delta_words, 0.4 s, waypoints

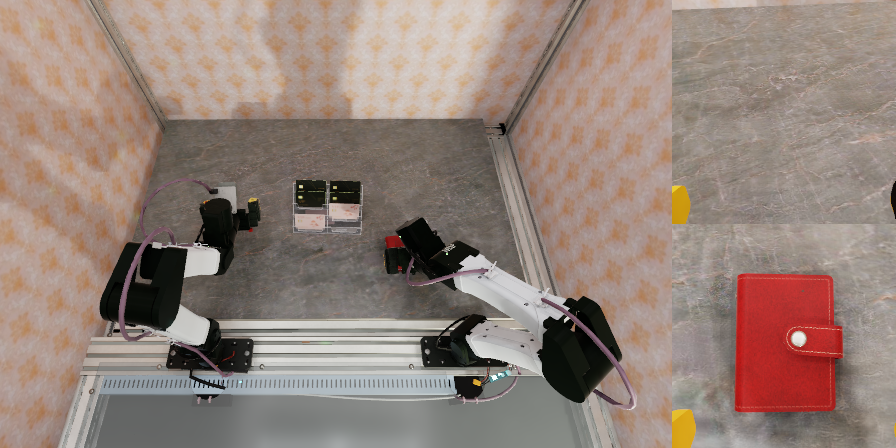R 190 860 383, -5 87 49, 99 -1 12, 93. L -285 849 541, -8 43 90, 100 4 7, 93. Camera 943, 0 87 49, 100 0 0

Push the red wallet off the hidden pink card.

R left 13 down 41 away 38 tipaway 1 tipleft 1 L right 0
